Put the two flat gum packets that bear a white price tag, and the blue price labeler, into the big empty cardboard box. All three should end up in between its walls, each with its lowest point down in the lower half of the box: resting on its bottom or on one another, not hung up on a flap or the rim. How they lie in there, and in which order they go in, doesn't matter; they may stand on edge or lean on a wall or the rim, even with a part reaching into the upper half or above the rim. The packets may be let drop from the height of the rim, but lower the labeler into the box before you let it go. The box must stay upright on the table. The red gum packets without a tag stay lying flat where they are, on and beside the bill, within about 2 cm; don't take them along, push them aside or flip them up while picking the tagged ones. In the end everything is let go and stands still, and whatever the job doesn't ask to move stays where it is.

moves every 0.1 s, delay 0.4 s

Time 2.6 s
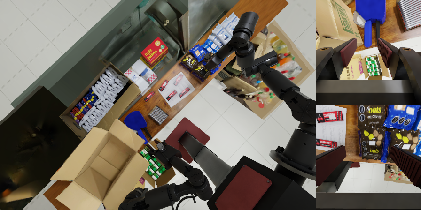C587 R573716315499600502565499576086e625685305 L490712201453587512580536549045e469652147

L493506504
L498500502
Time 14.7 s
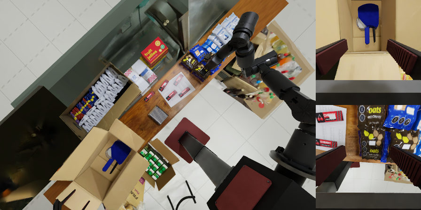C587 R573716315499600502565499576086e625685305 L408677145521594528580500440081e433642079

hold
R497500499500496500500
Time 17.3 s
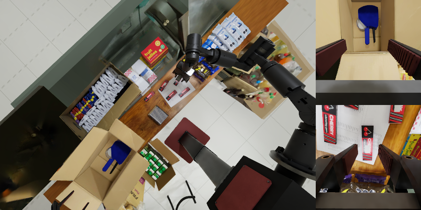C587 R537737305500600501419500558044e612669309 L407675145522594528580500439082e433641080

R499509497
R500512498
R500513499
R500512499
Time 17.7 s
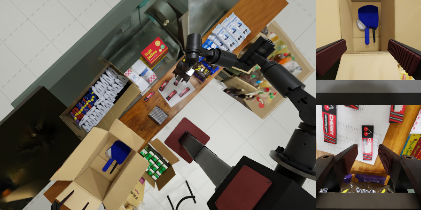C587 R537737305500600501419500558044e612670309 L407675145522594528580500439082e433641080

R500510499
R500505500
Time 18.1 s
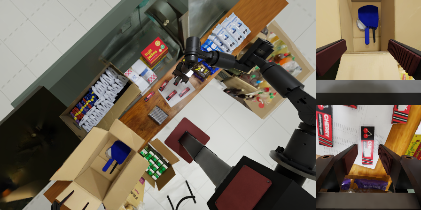C587 R536741304500600501419499559044e613671308 L407675145522594528580500439082e433641080

hold
hold
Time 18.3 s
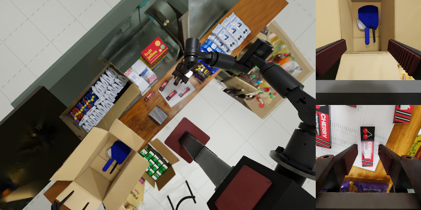C587 R536743304500600501419500559044e613672308 L407675145522594528580500439082e433641080

hold
R500500500499500499492
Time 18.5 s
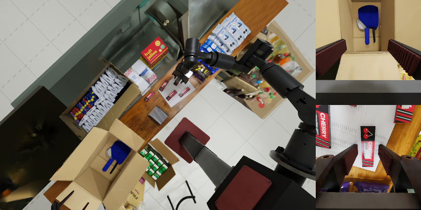C587 R537744304500600501419500559044e613672308 L407675145522594528580500439082e433641080

R500500500499500499492
R500500499500500500484
R500500500500500500484
R500500500500500500484
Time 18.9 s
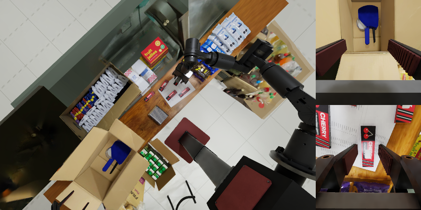C587 R537744304500600500419500559043e613672308 L407675145522594528580500439082e433641080

R500500500500500500484
R500500500500500500492
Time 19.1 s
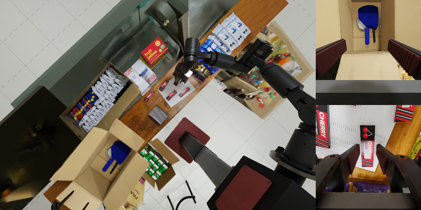C587 R536744304500600500419500559034e613672308 L407675145522594528580500439082e433641080

R500500500500500500492
R500500500500500500492
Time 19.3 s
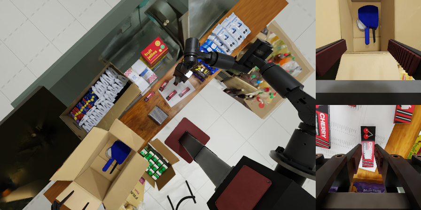C587 R536744304500600500419500558026e613672308 L407675145522594528580500439082e433641080

hold
hold
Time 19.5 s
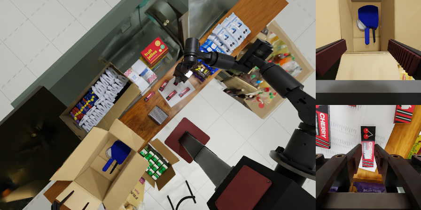C587 R536744304500600500419500559025e613672308 L407675145522594528580500439082e433641080

hold
R500493500
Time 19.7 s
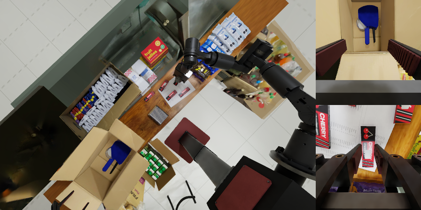C587 R536744304500600500419500559025e613672308 L407675145522594528580500439082e433641080

R499487499
R497472496
R494459494
R483452481498502504490
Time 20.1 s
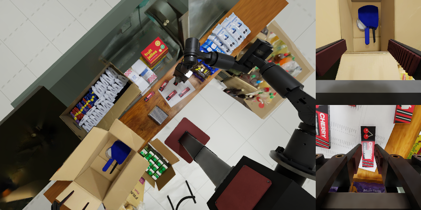C587 R537743304501600500419500559025e613672308 L407675145522594528580500439082e433641080

R473450469496505506490
R466457459495506508490
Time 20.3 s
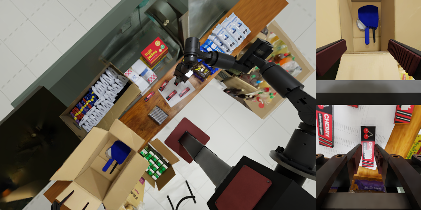C587 R537740303501600500419501559025e612671308 L407675145522594528580500439082e433641080

R462464453494507509490
R462467450494506509490
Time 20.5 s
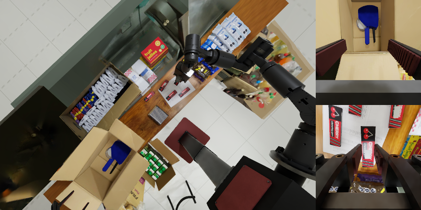C587 R535731301500600500420500560025e609668308 L407675145522594528580500439082e433641080

R462466450494506508490
R462466451494507508490
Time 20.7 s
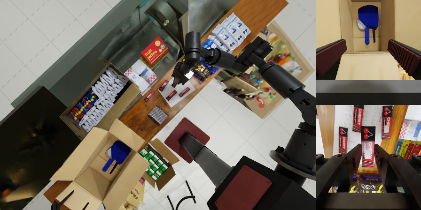C587 R529721294495600497423498564025e604666306 L407675145522594528580500439082e433641080

R461466451494507509490
R461467450494506509490
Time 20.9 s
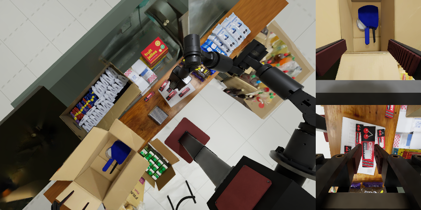C587 R521714284489599493427497568025e598665302 L407675145522594528580500439082e433641080

R462466450494506509490
R462466450494507509490
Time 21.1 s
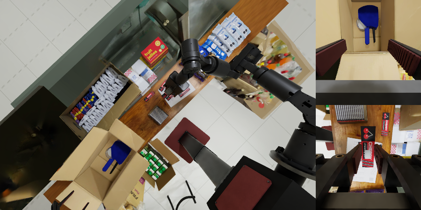C587 R513707274483598490431495572025e593664297 L407675145522594528580500439082e433641080

R462466450495507508490
R462466450495506508490
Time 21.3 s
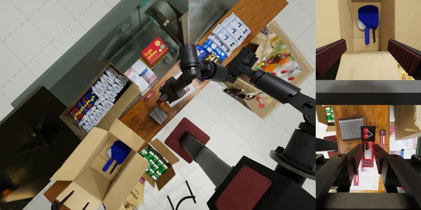C587 R505701264476596487436495576025e587663291 L407675145522594528580500439082e433641080

R463466450494506509490
R463467451494507509490
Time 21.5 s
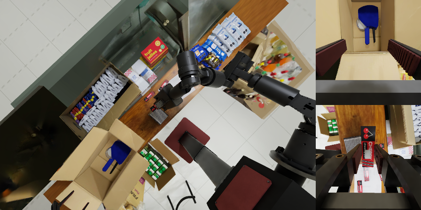C587 R497694254469594484441494580025e582661285 L407675145522594528580500439082e433641080

R463467450495507508490
R462469449494507509490
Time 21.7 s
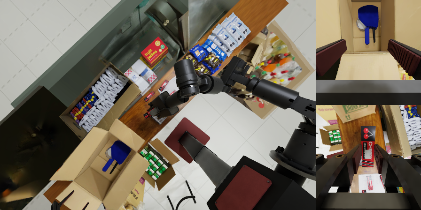C587 R489686244462591482446494584025e578659279 L407675145522594528580500439082e433641080

R461472449494507509490
R458489449495507508490
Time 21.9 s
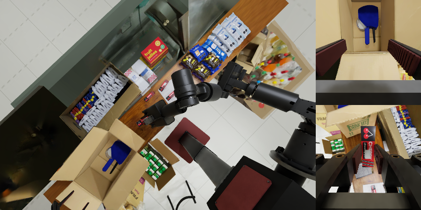C587 R480679234455587481451494587025e574656272 L407675145522594528580500439082e433641080

R455504449495507508490
R458525456496504506490
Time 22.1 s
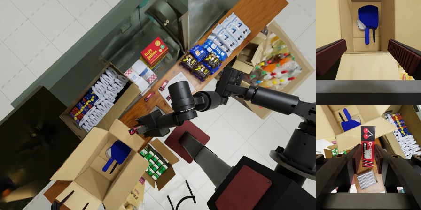C587 R472673224448583480457495590025e571653265 L407675145522594528580500439082e433641080

R462540462498502504490
R466551469498503502490
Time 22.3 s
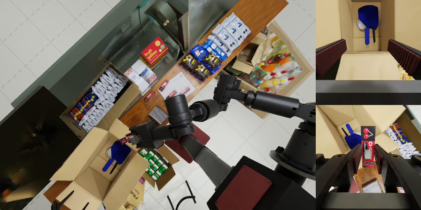C587 R463668214442579480463497593025e569652257 L407675145522594528580500439082e433641080

R469555473498502502490e502503483
R474549478499502501490e500498488
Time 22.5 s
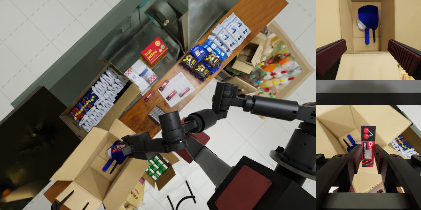C587 R453670204436574480468498595024e568652250 L407675145522594528580500439082e433641080

R478542483499502501490
R485527488
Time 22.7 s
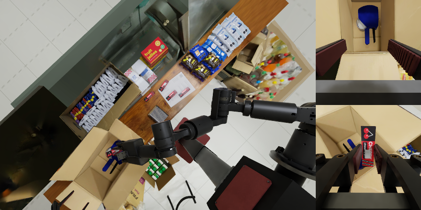C587 R445679197434572480470498595024e569654244 L407675145522594528580500439082e433641080

R492517492
R496508496500500500521
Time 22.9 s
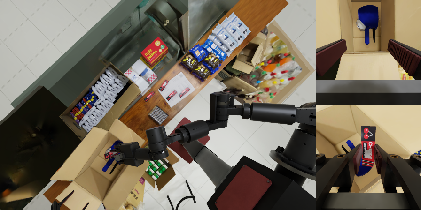C587 R439691192432571480471499596023e569654240 L407675145522594528580500439082e433641080

R499502498500500500520e499496504
R500500500500500500516e499497505
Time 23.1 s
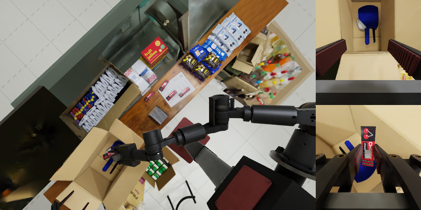C587 R434698189432570481472500596023e569653237 L407675145522594528580500439082e433641080

hold
hold
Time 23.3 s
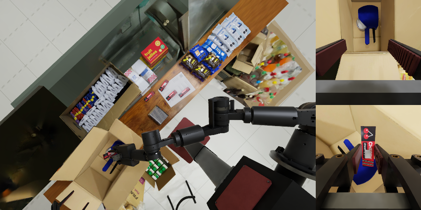C587 R433701188432570481473500596026e569652236 L407675145522594528580500439082e433641080

hold
hold
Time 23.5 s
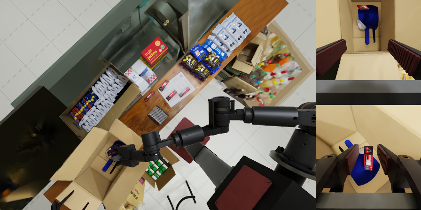C587 R433701187431570480472500596041e569652236 L407675145522594528580500439082e433641080

hold
hold
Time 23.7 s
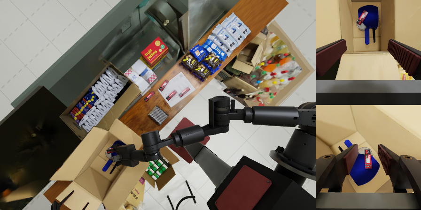C587 R433701187431570480472500596042e568651236 L407675145522594528580500439082e433641080

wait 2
R504497503
R508493506
R517485515501499499500
R525478521
R533469529501498499500e504507545
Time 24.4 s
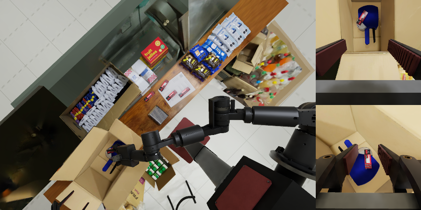C587 R433700187431570480472500596042e569652237 L407675145522594528580500439082e433641080

R539465534502497498500e504501549
R541464538503498498500
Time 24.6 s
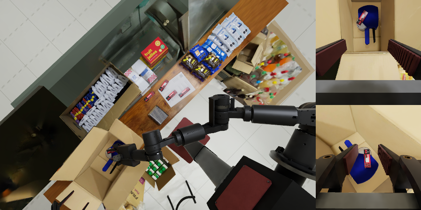C587 R435698189431570480472500596042e569654240 L407675145522594528580500439082e433641080

R541462538502498499500
R542472543502498498500
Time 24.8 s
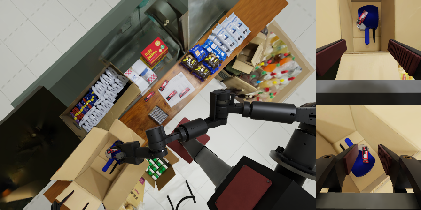C587 R441693194433571480471500596042e570656247 L407675145522594528580500439082e433641080

R542479548502498498500
R540495552505493494500
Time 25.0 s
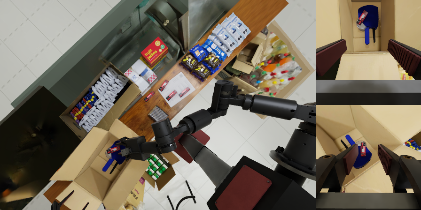C587 R450685201434573480469499595042e571656257 L407675145522594528580500439082e433641080

R538508555508489489500
R533521555508490487500
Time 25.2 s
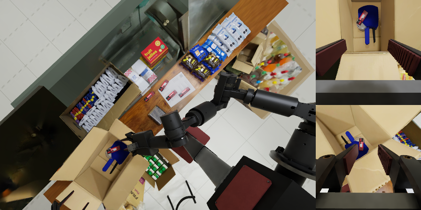C587 R459678208436574480468498595042e572656265 L407675145522594528580500439082e433641080

R529530554508490488500e510497522
R526535552508490488500e510500519
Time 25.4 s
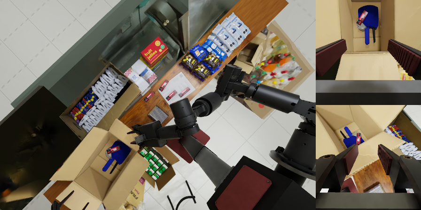C587 R468675218438576479464496593042e575656273 L407675145522594528580500439082e433641080

R525537551508491488500
R526536552508491488500
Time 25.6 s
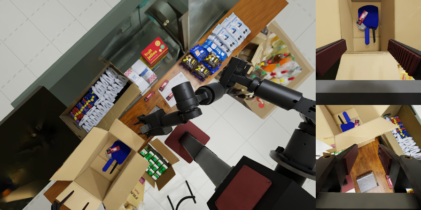C587 R476678230447582479455494589042e577654280 L407675145522594528580500439082e433641080

R526537552508490488500
R526537552508490488500
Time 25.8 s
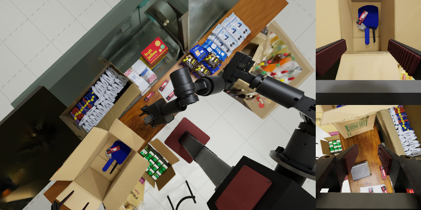C587 R482684241456588481447492584042e579653285 L407675145522594528580500439082e433641080

R526537551508491488500
R526537551508491489500
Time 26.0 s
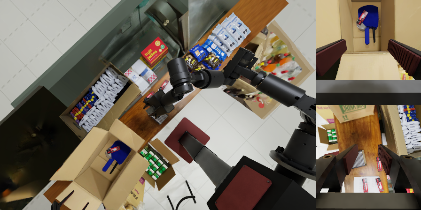C587 R487692251465592483440492579042e581652289 L407675145522594528580500439082e433641080

R526537551508491489500
R524542546507492489500
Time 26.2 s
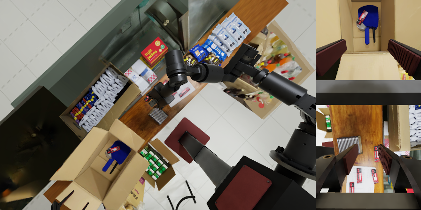C587 R493700262475596487432493573042e583651292 L407675145522594528580500439082e433641080

R522547541507492490500
R516546527504496494500
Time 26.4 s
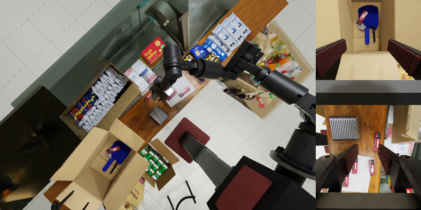C587 R499708272484598490426495567042e585650294 L407675145522594528580500439082e433641080

R511544516e510523501
R506531508e508520500
